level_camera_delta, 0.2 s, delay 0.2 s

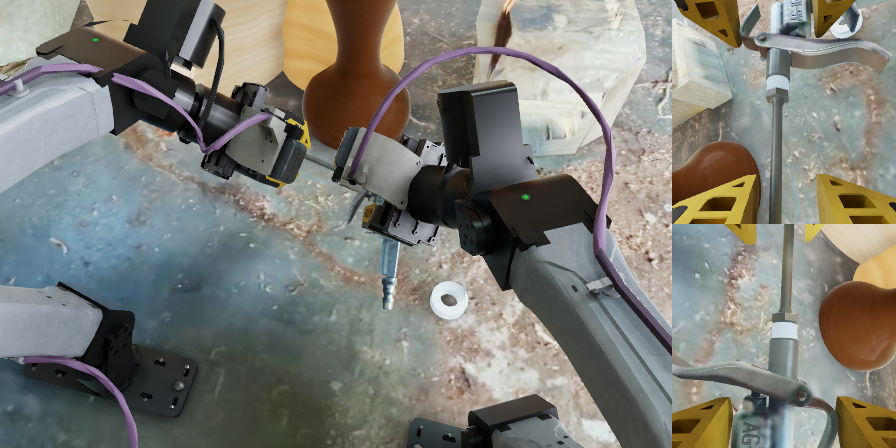R 52 539 357, -47 69 55, 36 -42 83, 48. L -46 534 393, 75 66 4, -39 50 -78, 26. Camera 708, 0 87 50, 100 0 0

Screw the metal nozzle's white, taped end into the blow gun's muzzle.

R500525503486505504482 L457465518490479504512
